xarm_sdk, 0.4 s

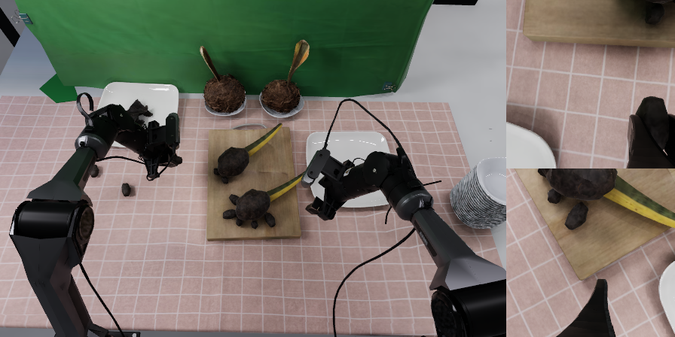R 323 -155 134, 19 37 -91, 89 -46 0, 70. L 439 201 86, 15 -40 -91, -99 -13 -10, 17. Camera -28 0 863, 50 -1 -87, 2 -100 2
right.set_servo_cartesian([322.7, -154.8, 134.2, 180.0, -24.7, 62.6])
right.set_gripper_position(596)
left.set_servo_cartesian([438.9, 201.0, 85.5, -173.5, -24.4, -85.4])
left.set_gripper_position(148)

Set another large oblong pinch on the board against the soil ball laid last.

right.set_servo_cartesian([322.9, -154.8, 134.2, 179.9, -24.7, 62.6])
left.set_servo_cartesian([482.2, 109.9, 58.6, -172.5, -23.6, -98.2])
left.set_gripper_position(24)
